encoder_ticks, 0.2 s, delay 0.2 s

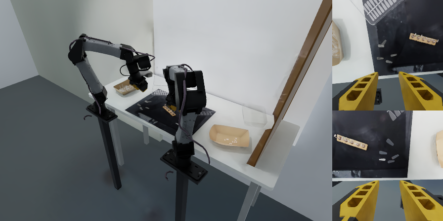R joints 51 77 60 -64 11 48, 181 -134 129, 24 0 -97, 4 -100 1, 39. L joints -43 74 58 -63 -9 -40, 199 163 133, 26 -1 -96, -3 -100 0, 40. Camera -539 -682 777, 61 54 -58, 66 -75 -1
2629,2925,2727,1322,2176,2595,39,1558,2886,2705,1335,1941,1590,40

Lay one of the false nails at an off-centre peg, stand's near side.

2690,2979,2709,1374,2189,2680,39,1500,2934,2676,1387,1929,1512,39
